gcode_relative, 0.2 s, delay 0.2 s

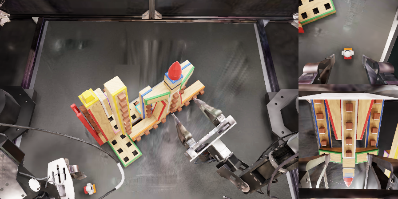R -24 -92 160, 79 62 2, -62 79 0, 68. L -216 177 45, 9 -25 -96, -95 -30 -1, 62. Camera -254 2 729, 41 0 -91, 1 -100 0

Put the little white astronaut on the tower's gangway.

T1 G91 G1 X0.0 Y0.0 Z0.0 A0.0 B0.0 C0.0 S67.9
T2 G91 G1 X0.9 Y-1.5 Z-5.0 A0.0 B0.0 C0.0 S60.6
